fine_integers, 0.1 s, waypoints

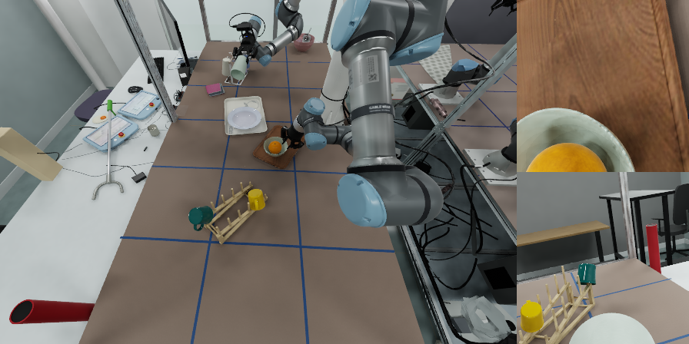R 512 -87 351, 21 94 -28, 96 -25 -13, 62. L 258 313 124, 25 -22 -94, -72 61 -33, 33. Camera 377 1048 914, 2 -57 -82, -100 -3 -1
51166,-8690,35125,-16618,-11515,-11072,6232,25815,31298,12450,-12392,26987,-4600,3341

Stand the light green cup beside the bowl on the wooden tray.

43072,-7119,38087,-12111,-11657,-12309,2252,25744,31321,12533,-12423,26980,-4510,3280
